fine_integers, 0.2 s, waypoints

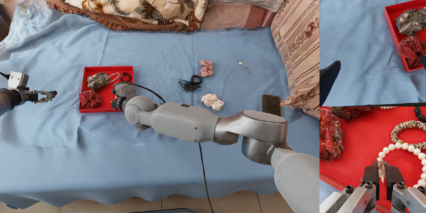R 552 165 29, 55 35 -76, 42 -90 -11, 10. L 512 412 177, 63 -12 -77, -18 -98 0, 100. Camera 104 29 820, 46 -6 -89, -5 -100 4
55187,16500,2875,-26750,-5392,-9446,978,51183,41177,17744,28832,-2582,10491,10010

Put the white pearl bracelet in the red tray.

55078,16690,2316,-26729,-5436,-9478,0,51177,41182,17733,28837,-2583,10482,10038
